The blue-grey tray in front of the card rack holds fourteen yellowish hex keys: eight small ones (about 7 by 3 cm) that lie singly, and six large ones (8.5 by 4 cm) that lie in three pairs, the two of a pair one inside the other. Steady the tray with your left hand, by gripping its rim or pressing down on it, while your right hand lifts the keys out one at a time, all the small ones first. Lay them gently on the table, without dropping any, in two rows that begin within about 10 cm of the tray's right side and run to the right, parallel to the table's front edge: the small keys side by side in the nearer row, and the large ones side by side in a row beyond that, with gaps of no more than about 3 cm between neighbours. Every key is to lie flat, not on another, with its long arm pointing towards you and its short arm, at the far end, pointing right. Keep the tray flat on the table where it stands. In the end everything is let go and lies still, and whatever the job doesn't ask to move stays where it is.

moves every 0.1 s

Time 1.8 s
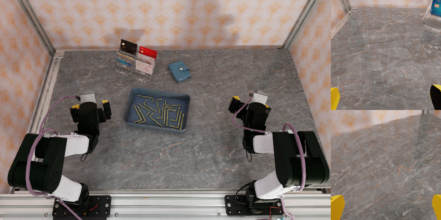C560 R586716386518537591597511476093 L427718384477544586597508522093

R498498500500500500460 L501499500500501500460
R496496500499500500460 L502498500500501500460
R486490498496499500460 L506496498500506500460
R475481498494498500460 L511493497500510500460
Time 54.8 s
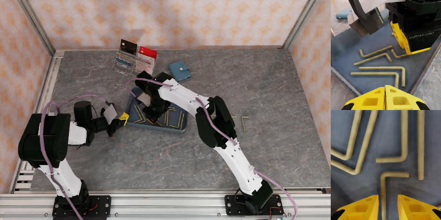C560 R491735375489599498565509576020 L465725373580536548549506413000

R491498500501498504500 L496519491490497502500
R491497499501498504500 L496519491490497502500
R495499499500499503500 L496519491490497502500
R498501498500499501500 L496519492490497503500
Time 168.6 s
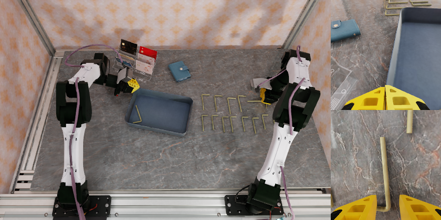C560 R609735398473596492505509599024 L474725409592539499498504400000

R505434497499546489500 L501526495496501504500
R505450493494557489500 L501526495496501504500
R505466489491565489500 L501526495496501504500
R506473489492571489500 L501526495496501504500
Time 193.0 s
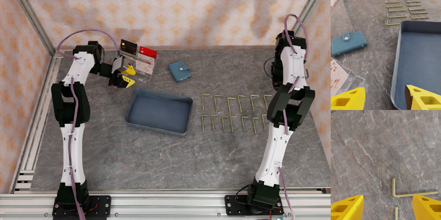C560 R623715407530595504491507401057 L470709410590543499497506400046

R503440487515496505519 L478486490493500500519
R500450495515496503508 L486498489492501499508
R498461502512496501500 L496501487491501499500
R497469503509496500500 L500498491494501499500
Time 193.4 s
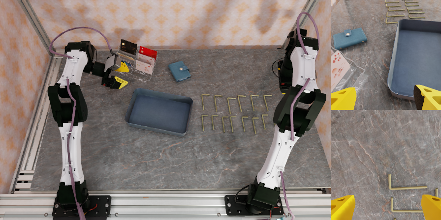C560 R624709404525596511492513401070 L464708409590543498497503400059

R498469501508497499500 L502495493496501499500
R499468500507498498500 L502494495496501499500
R499467498507498498500 L502494495497500499500
R500465499507499498500 L502494496497500499500
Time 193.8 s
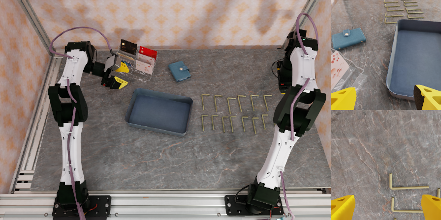C560 R624710404524596511493513401070 L464708409590543498496503400059

R500465499507499498500 L502495495496500499500
R500464498507499498500 L502492496
R500465498507499498500 L502492496
R500464498507499498500 L502492496
R500464498507499498500 L502492496
R500464498507499497500 L502492496
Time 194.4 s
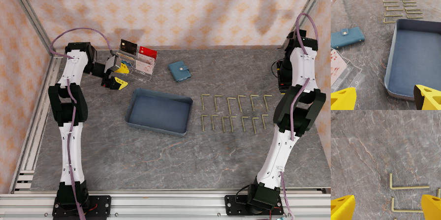C560 R624710404523597511493513401070 L464709408590543497496501400059

R500464498507499497500 L502492497
R500464498507499497500 L502494498
R500465498507499497500 L501495499
R500465498507499497500 L501495499
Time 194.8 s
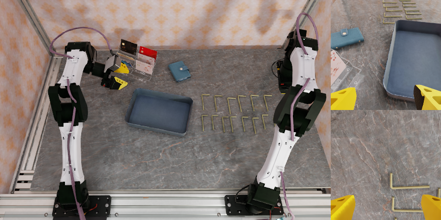C560 R624710404524596512493514401070 L464708408590543497496500400059

R500466498506499498500 L501495499
R500470498506499498500 L501496499
R500471498505499498500 L501496499
R500471498505499498500 L501496499
R500471498505499498500 L501496499
R500471498505499498500 L501496499
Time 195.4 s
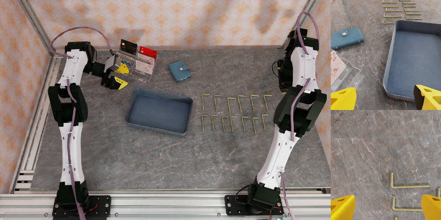C560 R624709404524596513493515401070 L464708408590543496496500400059

R500471499505499498500 L501496500
R501472500506499498500 L501497500
R501474499505499498500 L501497500
R501476499505499498500
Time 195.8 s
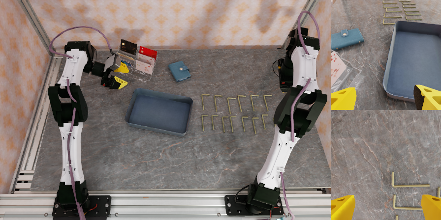C560 R624707404524596514494516401070 L464707408590543497496500400059

R500477499505499498500
R500478499504500498500
R500479498503500499500
R500481497503500499500
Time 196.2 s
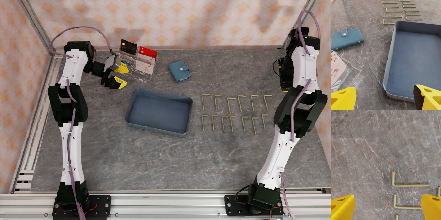C560 R624706404524596515494517402070 L464707408590543496496500400059

R501480499504500499500
R500481499504500499500
R500481499504500499500
R500481498504500499500
R500481498503500499500
R500481497503500499500
R500481498503500499500
R500481498504500499500
R501481499504500499500
R500481498503500499500
R500481498503500499500
R500481498503500499500
R501481499504500499500
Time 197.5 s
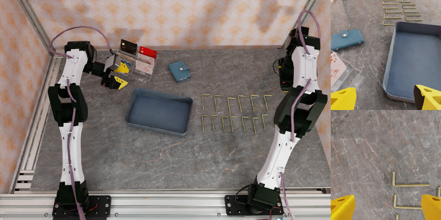C560 R624706404524596515494517402070 L464707408591542497496500400059

done
